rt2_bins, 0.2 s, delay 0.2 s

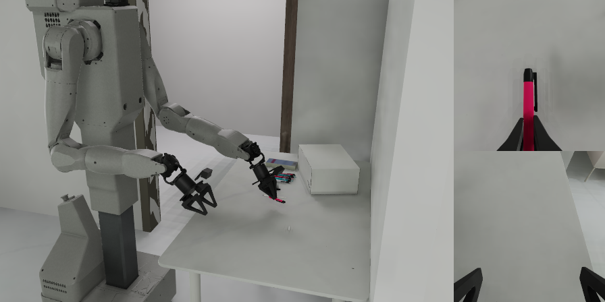R 597 -289 149, 79 -8 -61, 0 -99 12, 89. L 737 81 49, 57 -21 -80, -35 -94 0, 9. Base. Camera 1138 -1573 869, -33 88 -34, 94 35 0

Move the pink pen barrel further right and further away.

0 128 128 128 128 128 128 3 135 118 130 126 126 127 255 128 128 128
